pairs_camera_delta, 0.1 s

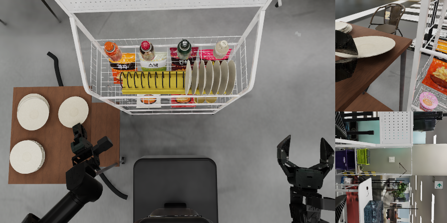R 426 61 715, 9 -99 10, 100 8 -5, 94. L -410 65 1078, -37 -63 68, 36 58 73, 4. Camera 1097, -4 -10 -99

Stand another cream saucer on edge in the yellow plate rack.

R: position x=+0 y=+0 z=+0 | L: position x=+32 y=+22 z=-40 rotation rx=+2.7 ry=+7.9 rz=-0.3 grip=-4
